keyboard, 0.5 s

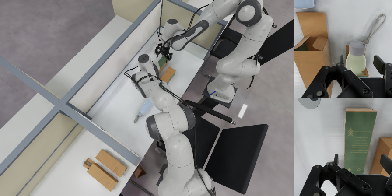R 125 1067 757, -12 98 -18, 82 0 -57, 87. L 22 1090 604, 12 98 17, -82 0 57, 66. Camera 1166, 0 93 36, 100 0 0

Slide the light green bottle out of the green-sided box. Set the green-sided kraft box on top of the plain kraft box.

R> a24 f15 s32 e1 L> a4 f34 s1 x1
